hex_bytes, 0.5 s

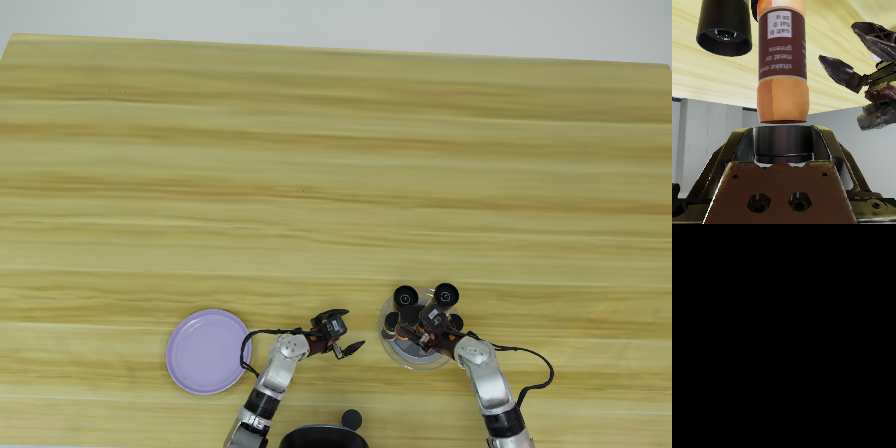R 162 974 279, -59 54 61, -73 -2 -69, 40. L 56 1083 285, 79 45 40, -45 0 89, 65. Camera 1218, 2 90 44, 100 -2 0

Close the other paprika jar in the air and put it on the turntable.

AEF7D583E9667EF8D2FFF8058027FE8008008002B6
